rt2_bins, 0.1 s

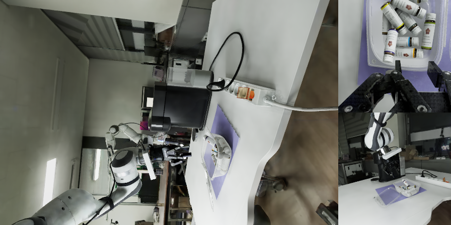R 674 27 129, -17 -34 -93, -8 94 -33, 45. Camera 26 -475 310, 89 45 -10, -6 -11 -99

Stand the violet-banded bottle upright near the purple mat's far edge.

0 128 116 121 137 133 125 127
